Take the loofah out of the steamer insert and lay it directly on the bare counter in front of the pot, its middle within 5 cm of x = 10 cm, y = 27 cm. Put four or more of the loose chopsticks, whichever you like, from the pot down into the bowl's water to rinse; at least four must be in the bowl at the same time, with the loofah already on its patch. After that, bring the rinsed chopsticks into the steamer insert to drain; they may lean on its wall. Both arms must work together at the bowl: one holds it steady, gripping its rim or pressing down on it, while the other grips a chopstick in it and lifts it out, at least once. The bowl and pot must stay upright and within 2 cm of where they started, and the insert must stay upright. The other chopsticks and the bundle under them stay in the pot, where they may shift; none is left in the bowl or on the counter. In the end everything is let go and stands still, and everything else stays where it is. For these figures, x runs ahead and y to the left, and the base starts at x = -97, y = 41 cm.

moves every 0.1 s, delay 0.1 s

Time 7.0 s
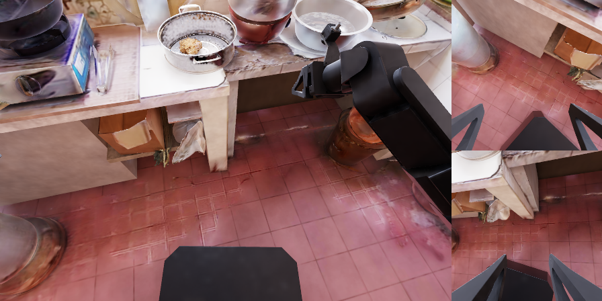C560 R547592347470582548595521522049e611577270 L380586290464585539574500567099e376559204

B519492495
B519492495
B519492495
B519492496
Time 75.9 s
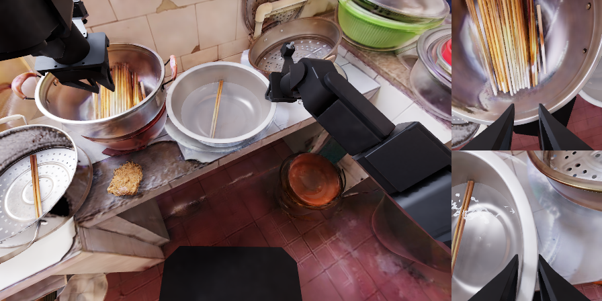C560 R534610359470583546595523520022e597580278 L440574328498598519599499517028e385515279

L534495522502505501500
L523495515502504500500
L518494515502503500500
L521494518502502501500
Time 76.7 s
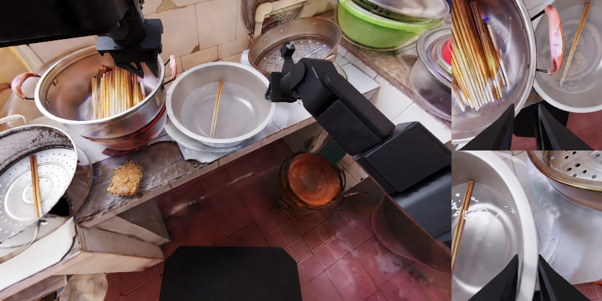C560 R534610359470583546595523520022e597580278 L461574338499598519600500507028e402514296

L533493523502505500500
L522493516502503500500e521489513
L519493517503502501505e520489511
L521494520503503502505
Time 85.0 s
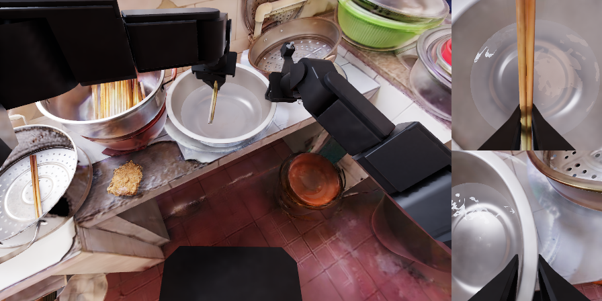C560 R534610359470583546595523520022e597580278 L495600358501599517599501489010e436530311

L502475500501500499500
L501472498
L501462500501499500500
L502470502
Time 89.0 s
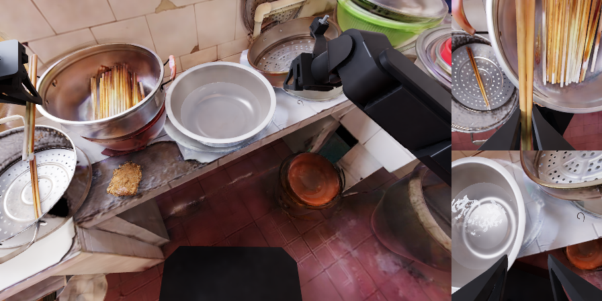C560 R544591349470584546595522521047e613566277 L411572315495598518594499533010e371509251

L475509486499496501500
L471512485499496501500
Re504492503 L461515479497493501500
Re504491503 L471513484497494501500
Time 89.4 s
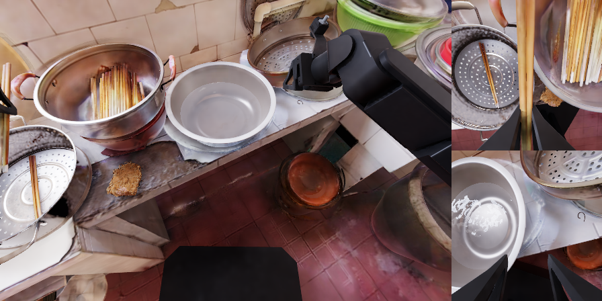C560 R543591349470584545595523520047e613566277 L402573309494598519593498537010e368509240

L473517487498494501500
L472523486497495500500
L464529479495492500500
L472522485496493501500
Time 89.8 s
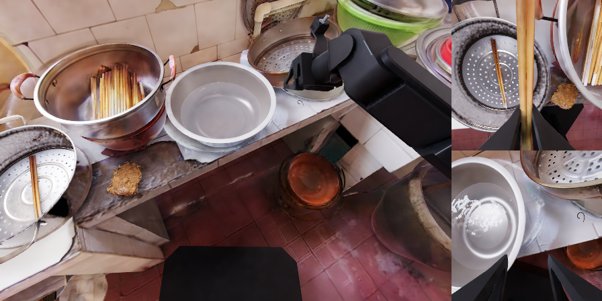C560 R544591349470584545595523521047e614564278 L392577305494598518591498541010e367509232

L480527488496495500500
L484535490496498500500
L478543485494496500500
L482531487495496500500
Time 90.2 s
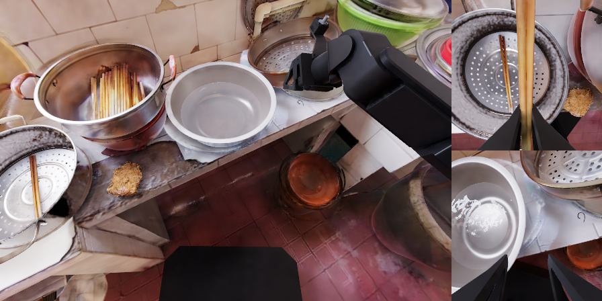C560 R544591349470584546595523520047e614564278 L387587302494598517590498544010e367509229

Re502494502 L485531490495497501500
Re503494502 L490537494496498501500
L490547491494497500500
L495535494495499500500
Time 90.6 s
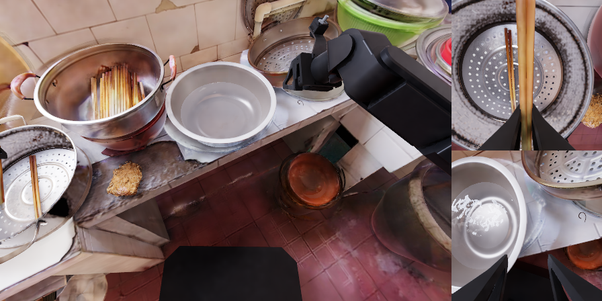C560 R543591349470584545595523521047e614563279 L383598300495599515588498547010e367510231

L493533495496499501500
L493538496497499501500
L493544492494499501500
L495531493495499501500
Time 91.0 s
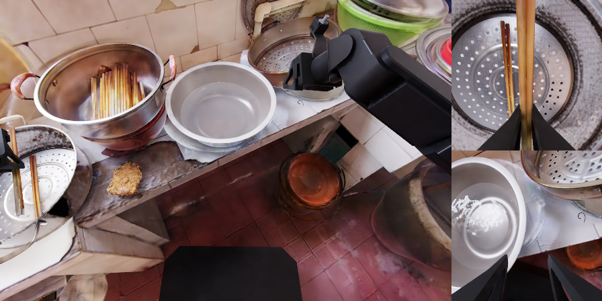C560 R543591349470584546595523521047e614563278 L382610299495599513588498548010e367513237

L494525495496499501500
L496525496
L496528494497500501500e502515512
L497524494497500501500e501514508
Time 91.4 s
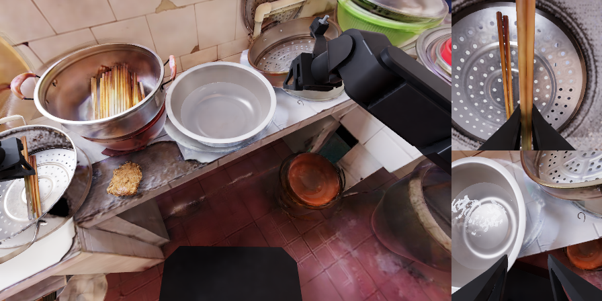C560 R544591349470584546595523520047e615563278 L381618299496599511587498549010e368515242

L496518498
L497513504
L499513502
L498514499
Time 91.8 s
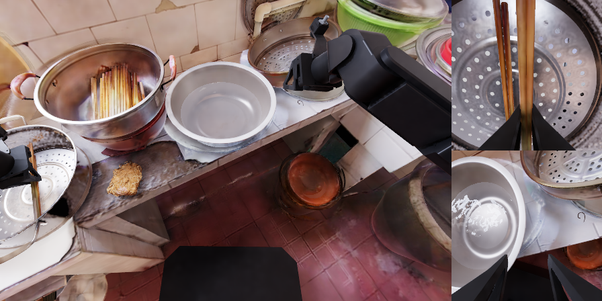C560 R544591349470584545595523520047e615563278 L381623298495599510587499549010e368518244

L498514498
L499515498
L499514497
L499511497
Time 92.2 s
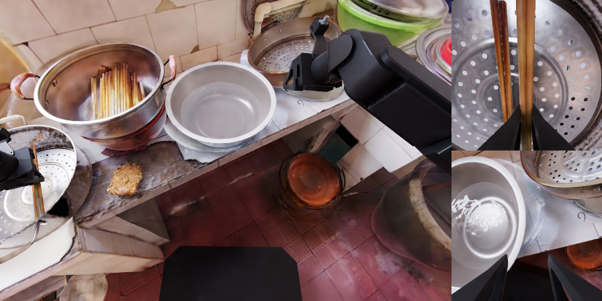C560 R544591349470584545595523520047e615563278 L381625298495599510587499549010e369520246

L499508496
L498508496498500501516
L499508496498500501516
L499506498499500500511
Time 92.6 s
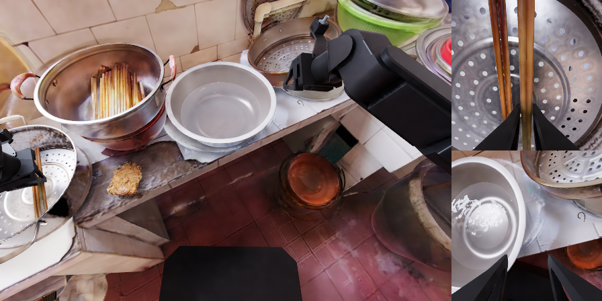C560 R544591349470584545595523520047e615563278 L381626298495599510587500549019e369520246

L500503500
L498501499
hold
hold
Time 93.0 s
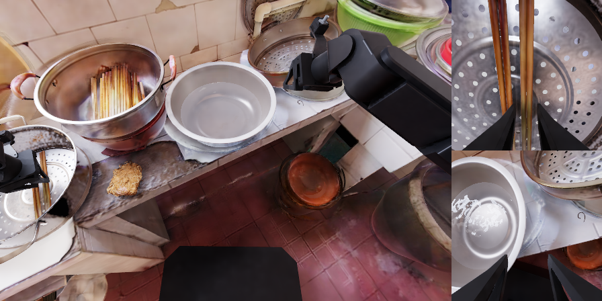C560 R544591349470584546595523521047e615563278 L380627298495599509587500549024e369520246

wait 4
L500488500
L500476500
L501455503503501501500
L503437506507501502500
L507433504512501503500
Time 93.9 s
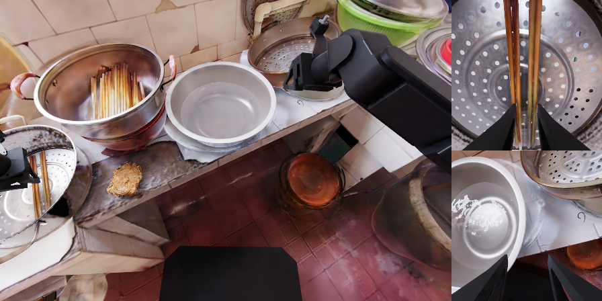C560 R544591349470584546595523521047e615563278 L379619295493600506587503550024e368517242

L512436500515502505500
L512449498513503504500
L513459500511503502500
L508476502507502502500
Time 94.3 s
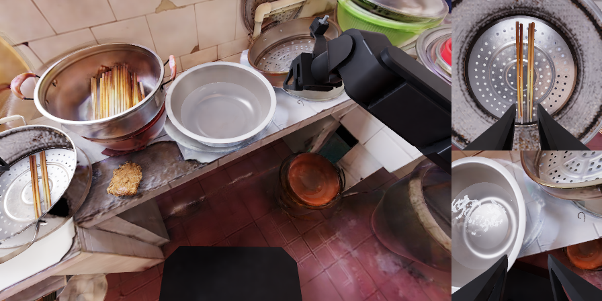C560 R544591349470584546595523521047e615563278 L381599294487597519587502550024e367509228

L505485504504502501500
L502491504
L501492505503501500500
L501492506504500500500
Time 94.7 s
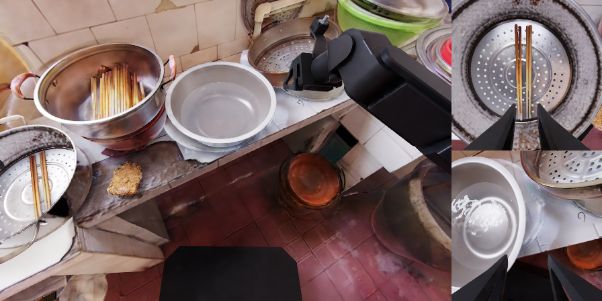C560 R544591349470584546595523521047e615563278 L382596293486597521587502549024e367508225

L501492505503500500500
L502493502
L500496501
L499498500
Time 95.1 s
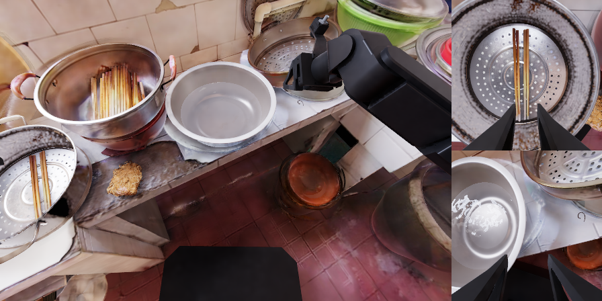C560 R544591349470584545595523521047e615563278 L382595295486596523587501549024e367508225

hold
hold
hold
hold
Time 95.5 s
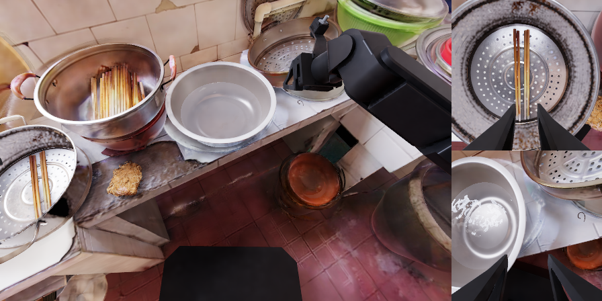C560 R544591349470584545595523521047e615563278 L382594294486596523587500549024e367508224

hold
hold
hold
hold
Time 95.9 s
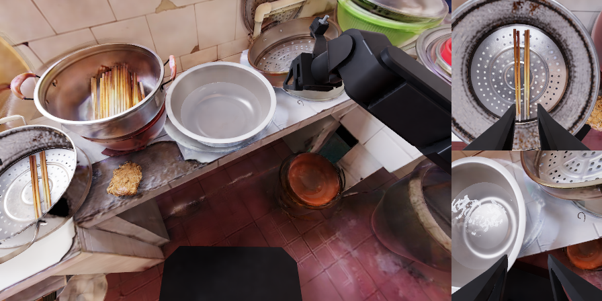C560 R544591349470584545595523521047e615563278 L382594294486596523587500549025e367508224

hold
hold
hold
hold
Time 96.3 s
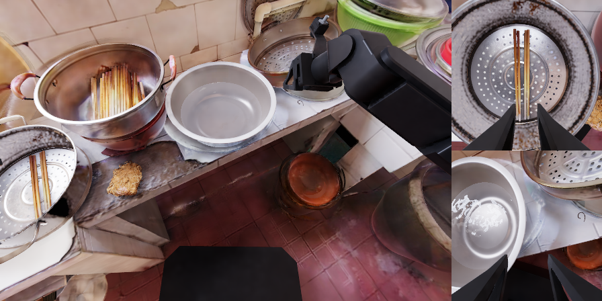C560 R544591349470584545595523521047e615563279 L382594294486596523587500549025e367508224

done
